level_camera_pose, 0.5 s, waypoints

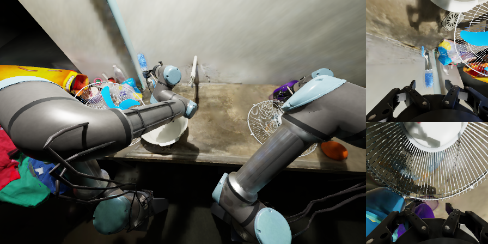R 658 710 598, 7 93 37, -98 0 19, 88. L -212 498 676, -50 45 74, -85 -7 -53, 87. Camera 772, -4 86 51, 100 5 0
R665677400507593537402500519088 L447624419450545574415493447087

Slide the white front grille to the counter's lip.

R662683394507593537402500519088
